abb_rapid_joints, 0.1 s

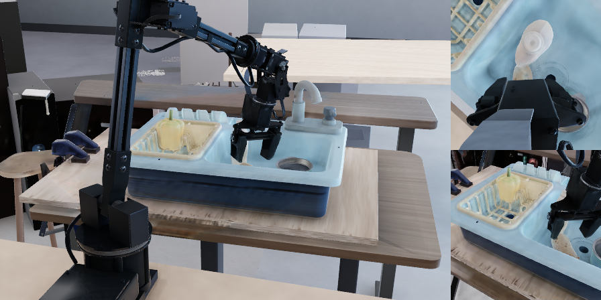R joints -29 11 12 11 72 -77, 291 -130 87, 1 18 -98, 69 -71 -12, 50. Camera -591 -294 452, 90 22 -37, 24 -97 0
MoveAbsJ [-29.2,10.6,11.9,11.4,72.2,-77.4], vmax, fine, tool0;
g_MoveTo 50.0;

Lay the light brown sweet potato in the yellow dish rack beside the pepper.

MoveAbsJ [-29.2,10.9,12.1,11.7,71.9,-77.2], vmax, fine, tool0;
